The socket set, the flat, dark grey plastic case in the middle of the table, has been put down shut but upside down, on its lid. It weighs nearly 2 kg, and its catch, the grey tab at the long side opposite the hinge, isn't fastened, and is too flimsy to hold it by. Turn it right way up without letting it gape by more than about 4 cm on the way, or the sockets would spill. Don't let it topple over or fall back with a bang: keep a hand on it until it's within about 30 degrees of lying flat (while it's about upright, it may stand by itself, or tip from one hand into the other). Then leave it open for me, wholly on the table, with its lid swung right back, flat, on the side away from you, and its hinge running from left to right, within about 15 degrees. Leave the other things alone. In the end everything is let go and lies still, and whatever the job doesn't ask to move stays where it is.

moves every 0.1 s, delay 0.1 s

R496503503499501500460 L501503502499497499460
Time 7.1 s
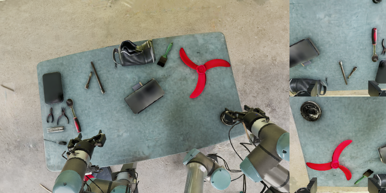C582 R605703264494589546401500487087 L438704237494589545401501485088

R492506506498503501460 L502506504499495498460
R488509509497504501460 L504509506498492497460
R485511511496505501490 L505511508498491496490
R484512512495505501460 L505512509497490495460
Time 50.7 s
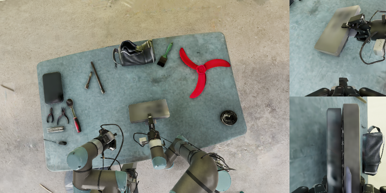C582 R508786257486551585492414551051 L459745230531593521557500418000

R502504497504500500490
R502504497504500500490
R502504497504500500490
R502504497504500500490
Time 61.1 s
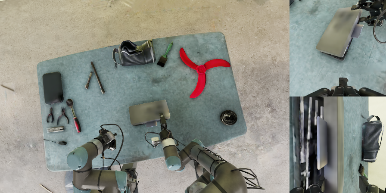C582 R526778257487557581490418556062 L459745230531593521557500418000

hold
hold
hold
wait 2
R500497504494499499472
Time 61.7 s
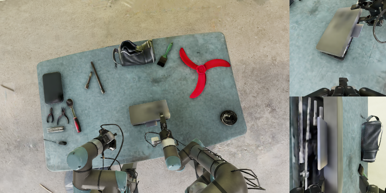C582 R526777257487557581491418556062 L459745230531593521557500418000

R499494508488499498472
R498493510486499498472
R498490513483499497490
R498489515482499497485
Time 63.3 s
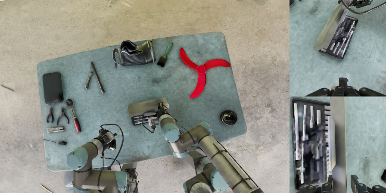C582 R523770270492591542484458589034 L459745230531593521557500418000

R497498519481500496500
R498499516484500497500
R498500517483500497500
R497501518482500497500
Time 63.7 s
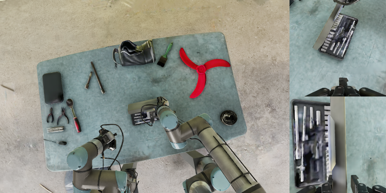C582 R522769275495596528483471594034 L459745230531593521557500418000

R497502519481500496500
R497502516484500497500
R497503517483500497500
R497503517482500497500
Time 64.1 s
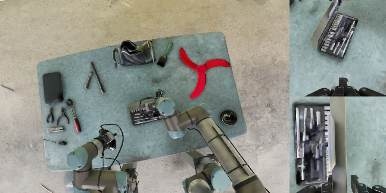C582 R522769279497599515482485597034 L459745230531593521557500418000

R497503519481500496500
R498503515484500497500
R498503515484500497500
R498504515484500497500
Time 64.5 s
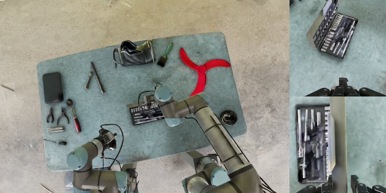C582 R521770283500600500482500598034 L459745230531593521557500418000

R498504516484500497500
R498504515484500497500
R498505514485500497500
R498505513486500497500
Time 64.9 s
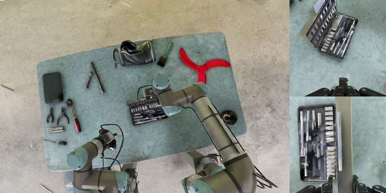C582 R520770287503599487482513598034 L459745230531593521557500418000

R498505512487500498500
R498505511488500498500
R499505510489500498500
R499505509489500498500
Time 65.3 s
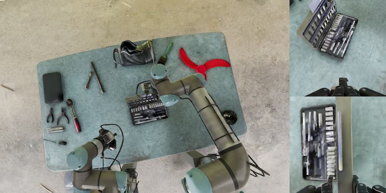C582 R520771290504597477483523596034 L459745230531593521557500418000

R499505507491500499500
R499505506492500499500
R500504506493500499500
R500504505493500499500
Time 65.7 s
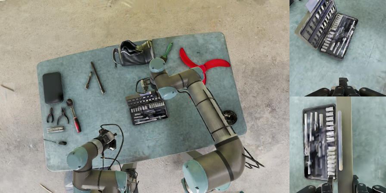C582 R519772291505595471483530594034 L459745230531593521557500418000

R500504505494500499500
R500504505494500499500
R500504504495500499500
R500504504495500499500
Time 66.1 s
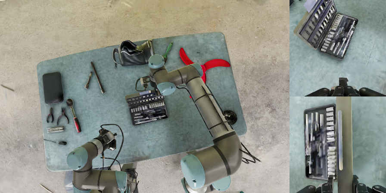C582 R519773293506594466483535592034 L459745230531593521557500418000

R500504503495500499500
R500504503495500499500
R500504503495501499500
R500503503496501499500
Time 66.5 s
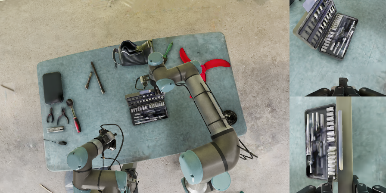C582 R519773294507593463483538591034 L459745230531593521557500418000

R500503503496501499500
R500503503496500499500
R500503503496500500500
R500503503496500500500
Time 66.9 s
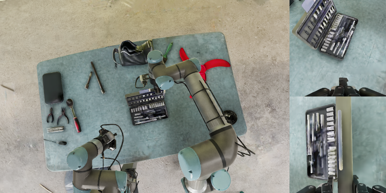C582 R519773294508591460484541590034 L459745230531593521557500418000

R500503503496500500500
R500503502497500500500
R500503502
R500502501
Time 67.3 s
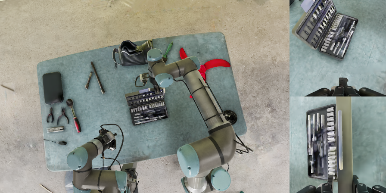C582 R519774295508590458484543589034 L459745230531593521557500418000

hold
hold
hold
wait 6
R498504504497499499540
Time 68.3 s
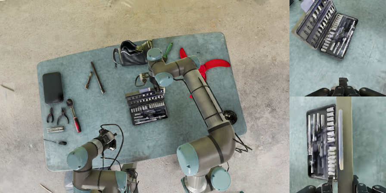C582 R519774295508590457484544588034 L459745230531593521557500418000

R496507508493498498540
R494510512490497498540
R494509510492497498540
R495511510494498499527
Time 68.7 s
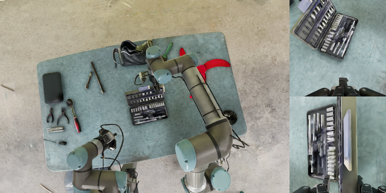C582 R518776297509587452483549585062 L459745230531593521557500418000

R495514510496499499511
R496517511
R496519511
R497520512
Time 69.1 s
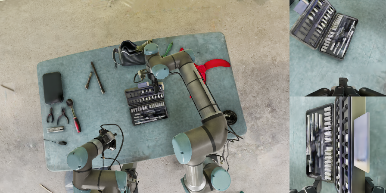C582 R517779300510585449483552584074 L459745230531593521557500418000

R497520512
R497520512499500500500
R497521511
R498522510
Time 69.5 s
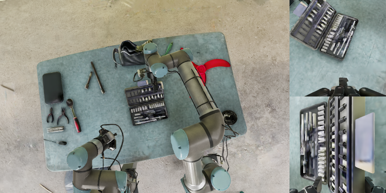C582 R516784302511585448483553583074 L459745230531593521557500418000

R498522509
R498523509
R498523508
R498521508
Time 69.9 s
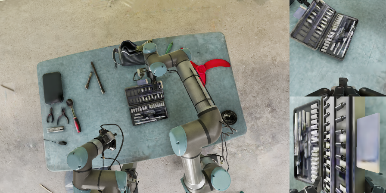C582 R516790304511585448483553583074 L459745230531593521557500418000

R498522506
R499522505
R499521504
R499519504
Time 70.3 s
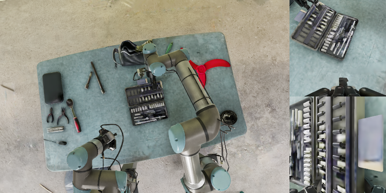C582 R516795306511585448483553583074 L459745230531593521557500418000

R499517503502500500500
R499513506505500501500
R498509509508500501500
R498500510513500503500
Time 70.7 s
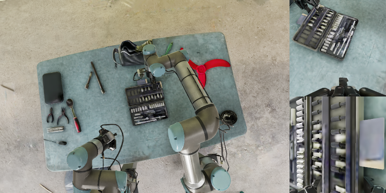C582 R516799307510586450483552584074 L459745230531593521557500418000

R497490511517500504500
R498483508517500504500
R498478505516500503500
R499475502514500503500
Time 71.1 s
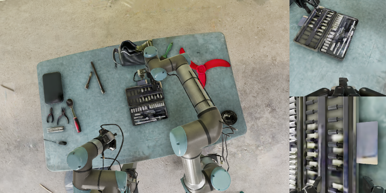C582 R515798309508592461482540590074 L459745230531593521557500418000

R499474501512500502500
R499474500511500502500
R499473499511499502500
R499476499510499502500
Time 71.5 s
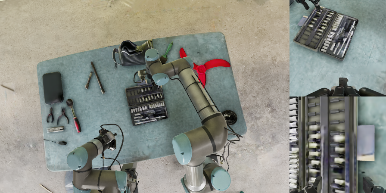C582 R515792309506595470481531593074 L459745230531593521557500418000

R499476498510500502500
R500476498509500502500
R500475497509500502500
R500474497509500502500
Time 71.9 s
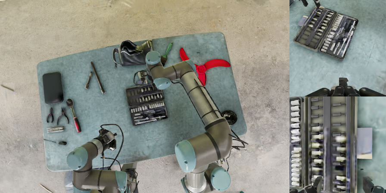C582 R515786309505597477480523595074 L459745230531593521557500418000

R500474497510500502500
R500474497510500502500
R500474497510500502500
R500479497508500502500
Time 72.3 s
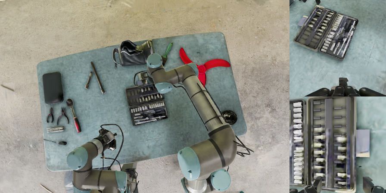C582 R515781308503599485480515597074 L459745230531593521557500418000

R500479497508500502500
R500478497508500502500
R500476497508500502500
R500475496509500502500
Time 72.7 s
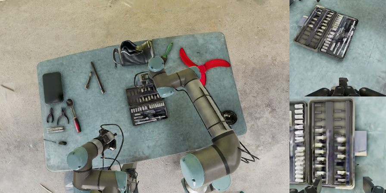C582 R516776307502600491480509598074 L459745230531593521557500418000

R500474496509500502500
R500474496510500502500
R500474496510500502500
R500479497508500501500
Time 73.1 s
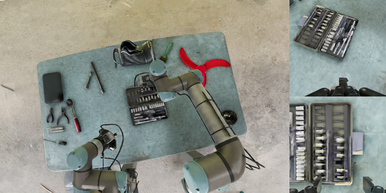C582 R516770307500600499480501598074 L459745230531593521557500418000

R500485497505500501500
R500490498503500500500
R499494499
R499496499
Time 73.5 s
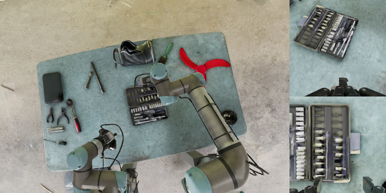C582 R516767306500600502480498598074 L459745230531593521557500418000

R499497500
R499498500
hold
hold
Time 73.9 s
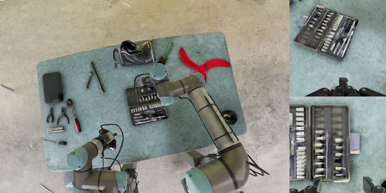C582 R516766306500600503480497598074 L459745230531593521557500418000

hold
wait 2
L500500500500500500540
L500500500500500500540
L500500500500500500540
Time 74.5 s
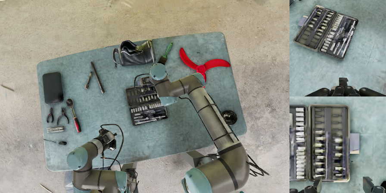C582 R516766306500600503480497598074 L459745230531593521557500418000

L500500500500500500540
L500500500500500500540
L500500500500500500540
L500500500500500500540
